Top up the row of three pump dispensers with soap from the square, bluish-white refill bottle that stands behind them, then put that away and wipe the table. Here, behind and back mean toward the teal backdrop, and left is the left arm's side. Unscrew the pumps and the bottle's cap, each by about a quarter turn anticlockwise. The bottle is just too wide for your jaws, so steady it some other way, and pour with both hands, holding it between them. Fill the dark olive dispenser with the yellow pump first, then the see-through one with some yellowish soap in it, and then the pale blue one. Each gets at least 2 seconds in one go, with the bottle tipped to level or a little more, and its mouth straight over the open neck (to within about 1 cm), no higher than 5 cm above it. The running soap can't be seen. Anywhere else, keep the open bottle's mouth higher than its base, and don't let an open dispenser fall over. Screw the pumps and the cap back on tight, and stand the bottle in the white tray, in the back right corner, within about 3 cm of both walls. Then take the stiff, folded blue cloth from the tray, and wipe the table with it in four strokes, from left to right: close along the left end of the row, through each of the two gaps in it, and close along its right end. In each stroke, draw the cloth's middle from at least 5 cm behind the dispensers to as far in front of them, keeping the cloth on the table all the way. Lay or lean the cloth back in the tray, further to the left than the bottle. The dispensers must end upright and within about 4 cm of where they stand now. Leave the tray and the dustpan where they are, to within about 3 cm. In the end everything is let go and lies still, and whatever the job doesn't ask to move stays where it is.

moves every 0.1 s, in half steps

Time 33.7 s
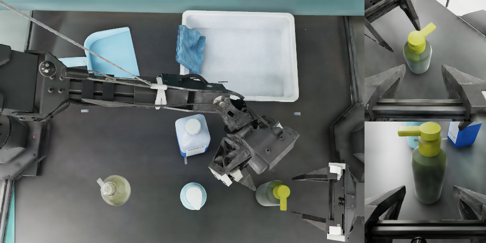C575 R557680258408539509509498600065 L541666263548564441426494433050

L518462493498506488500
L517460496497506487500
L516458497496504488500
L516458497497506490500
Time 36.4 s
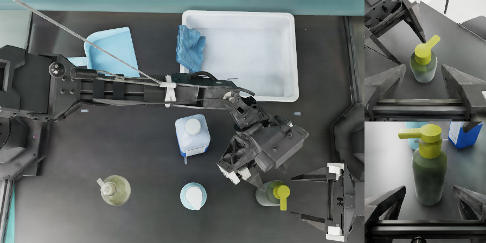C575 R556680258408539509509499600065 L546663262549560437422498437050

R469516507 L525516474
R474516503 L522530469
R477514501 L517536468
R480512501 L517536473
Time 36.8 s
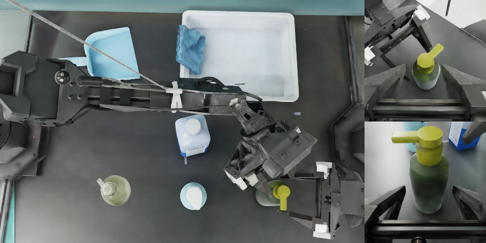C575 R551682259408539509509499600065 L549663260550560437422499437050

R484512503 L515534477
R486510501 L514532479
R490508500 L510528481
R490508500 L510528481
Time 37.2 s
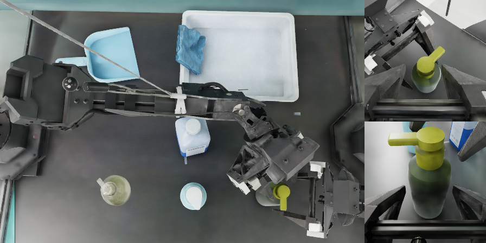C575 R549683259408539509509499600065 L550665258550560437422499437050

R488508502 L511530478
R491508502 L510530481
R496506501 L506526482
L504524486
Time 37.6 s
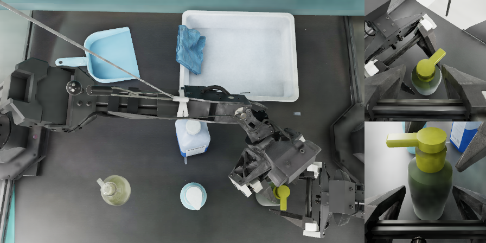C575 R547684259408539509509498600065 L551666257550560437422499437050

L504522486
L504520486
L504520486
L501516489
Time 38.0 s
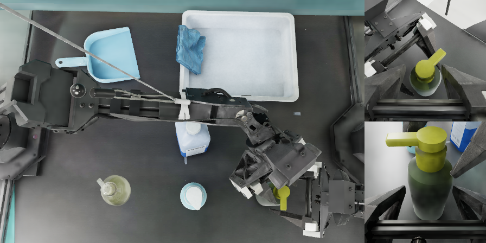C575 R547684259408539509509499600065 L551668256549560437422498437050

R500502500499500498471 L502510493501500502462
R500500500499502498471 L502504499501500502462
R500500500500500500483 L501502502500500500476
R500500500500500500484 L500500500500500500488
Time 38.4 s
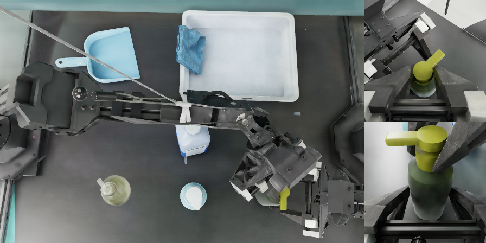C575 R547684259409540509509499600052 L551669255549561437422498437025

R500500500498500501484 L500502503500500500488
R500500500498500501484 L500502500498500501488
hold
hold
hold
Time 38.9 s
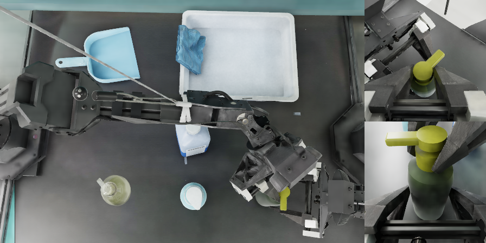C575 R547684259408539509509499600052 L551669255548561437422497437025

hold
hold
L501500504500484500490
L502502506500468500490
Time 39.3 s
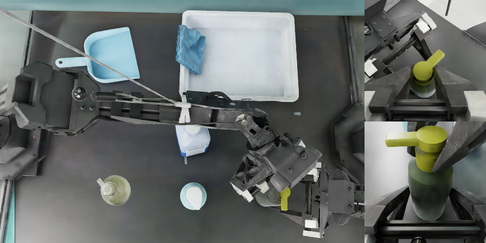C575 R547684259408539508509500600052 L552669255551560439425497434025

L503502503502458499490
L501502504503456500490
L499502506504456499490
L498502507504456499490
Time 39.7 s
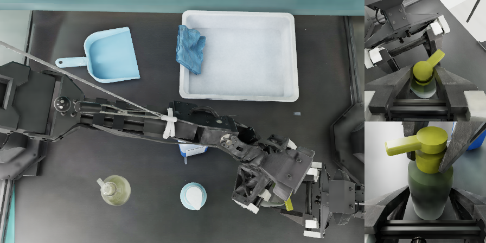C575 R547684259408539508509500600052 L553669256566561455446496416025

L498502504504458499490
L498500507506458498490
L497502505506462498490
L497502505507466496490
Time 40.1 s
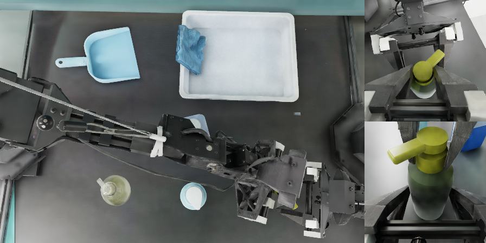C575 R547684259408539508509500600052 L553669257575561475472495404025

L497502505507468496490
L495504504509470498490
L495502507510468500490
L495504507510466500490
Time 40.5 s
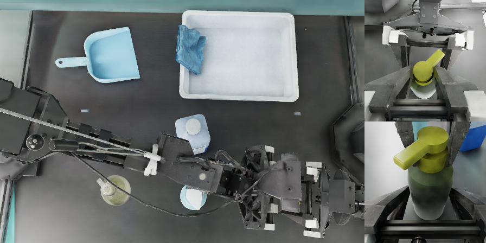C575 R547684259408539508509500600052 L553669258579561493496494400025

L497502505510464500490
L499504506511464501490
L498504504511462501490
L498500504508460501490
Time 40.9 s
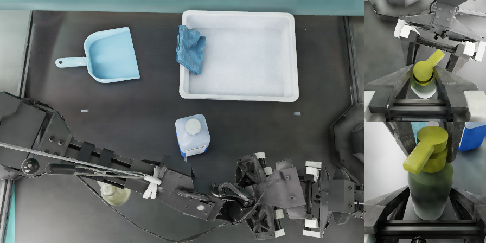C575 R547684259408539508509500600052 L553669259577562515521496402025

L499498506507460499490
L497496505507460499490
L497494505507458499490
L497496505506458501490
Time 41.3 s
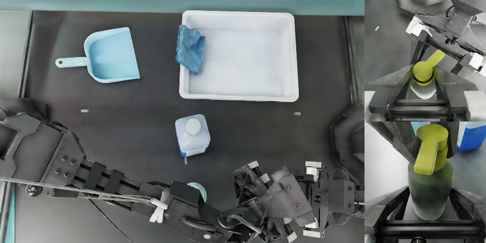C575 R547684259408539508509500600052 L553668260571561535546497411025

L497496505506458501490
L495496504506460501490
L495484504506474501490
L497472503503488500490
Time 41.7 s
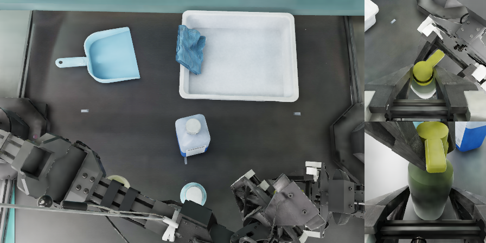C575 R547684259408539508509500600052 L552667260562562549563499422025

L498460501
L497454500
L498468501
L498480501
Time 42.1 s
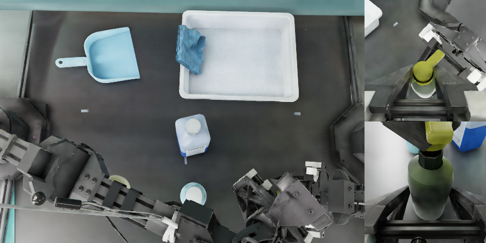C575 R547684259408539508509499600052 L552663260561562549564498423025

L498488501
L498490501
L498490501506500498490
L498488501
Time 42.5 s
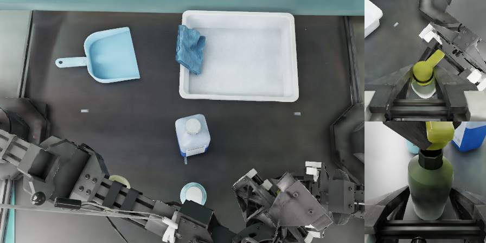C575 R547684259408539508509499600052 L552662260561562549564498423025

L498492501
L499494498
L498494501
L500496503
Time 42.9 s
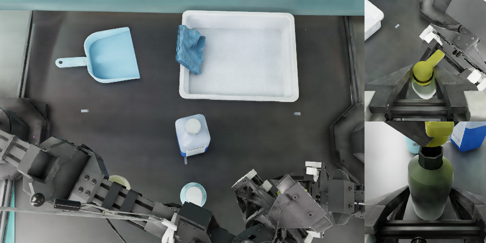C575 R547684259408539508509499600052 L552662260561561550564499423025

hold
hold
R500500500502500499514 L492498471497512500490
R500500500500500500513 L483498441494522499490
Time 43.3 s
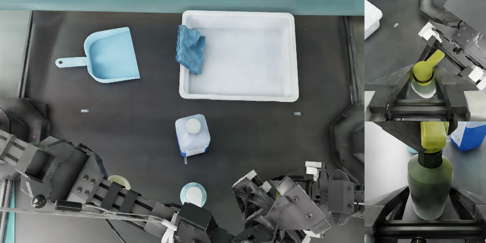C575 R547684259409540509509499600058 L552664259562561549561501421025

R500498500500500500510 L481486436493522498490
R500496500 L477498431493526501490
L474520431493530504490
L481516451493524504490
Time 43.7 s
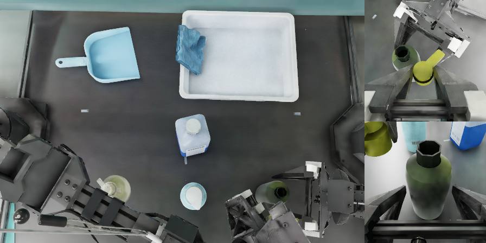C575 R547685259409540509509499600064 L548667247568564536547500412025

L491526464496522501490
L500542469497524500490
L502550470499524498490
R515492496 L507554474499522496490
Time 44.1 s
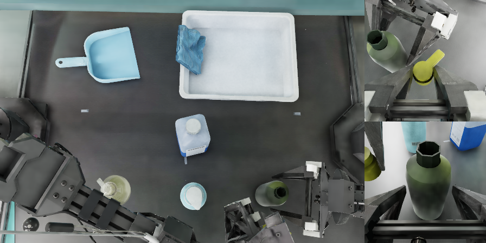C575 R547684259409539509510500600064 L548677241572564526534500406025

R529486494 L512556477499522493490
R538486492 L514558479501520494490
R542486494 L511572486502516496490
R542486497 L511580494502514499490
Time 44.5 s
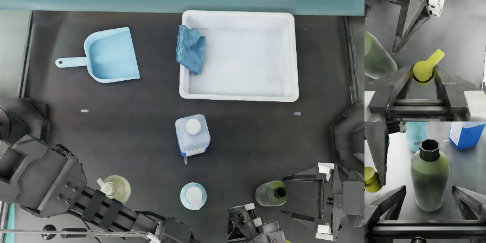C575 R553681258408539509510500600064 L550684237578560516521499402025

R540486498 L509578498503512500490
R526492500 L505556503
R513500503 L503552510
R505502503 L502546512498498501490
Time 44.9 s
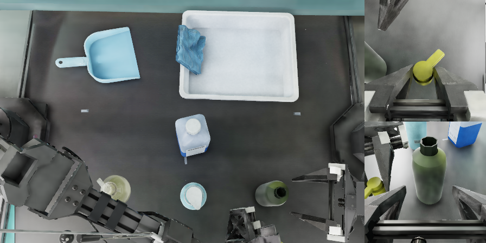C575 R557679258408539509510501600064 L551691235580559513516500401025

R504504502 L502550512
R504504502 L503544513500500503490
R503504500 L502540512
R501504502 L500538513
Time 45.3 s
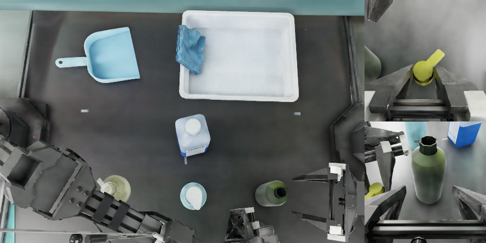C575 R557679258408539509510500600064 L552695234580559511514500401025

L499538514
L499538514
L499534514
L500530516
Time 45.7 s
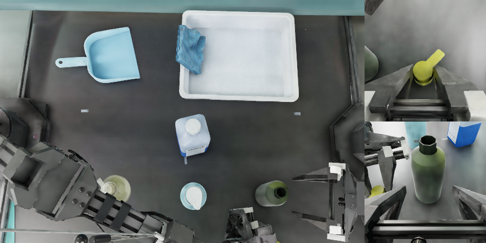C575 R557679258408539509509500600064 L552698234580559511514500401025

L499524514
L499522514
L499520514
L499520514
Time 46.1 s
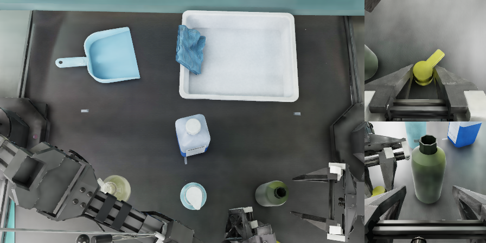C575 R557679258408539509509500600064 L552699235580559512514500401025

L501516514
L500510510
L500512510
L499512508
L500512510
L501510507
L499512508501498502523
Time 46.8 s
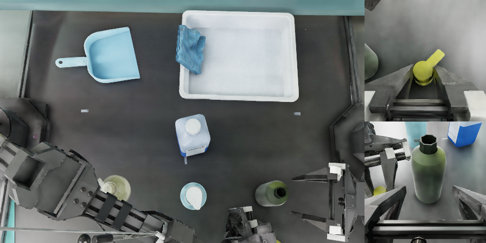C575 R557680258408539509509500600064 L552699235580559512515500401028

L500512510501498502523
L501506507500498500516
L496508495
L496508495
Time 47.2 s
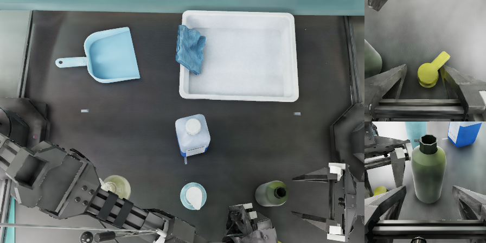C575 R557680258408539509509500600064 L552700237580559513516499401047

L495508497
L496506495
L474488493503504503500
L450468489504506505500
L446462485504506505500
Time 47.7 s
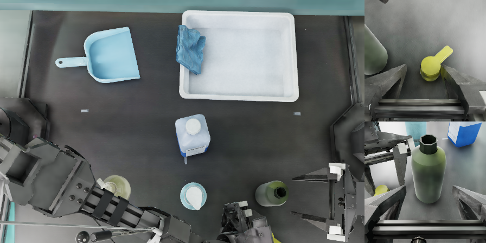C575 R557680258408539509509500600064 L548699238578561513516501401047

L453444477506518511500
L458430470510528515500
L466414471508536516500
L474404475506538513500
